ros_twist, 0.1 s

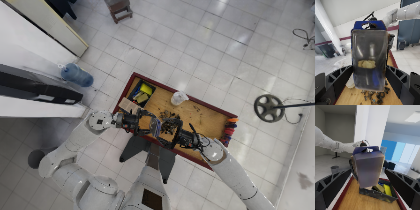R 343 84 337, -6 100 -4, 98 6 18, 90. L 346 128 306, 31 -91 -26, -94 -25 -23, 80. Camera 374 115 853, 14 7 -99, 41 -91 0

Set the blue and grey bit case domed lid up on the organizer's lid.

right_twist: {linear: {x: -0.002, y: -0.027, z: 0.005}, angular: {x: 0.00, y: 0.00, z: 0.00}}
right_gripper: {position: 0.090}
left_twist: {linear: {x: 0.000, y: 0.000, z: 0.000}, angular: {x: 0.00, y: 0.00, z: 0.00}}
left_gripper: {position: 0.064}
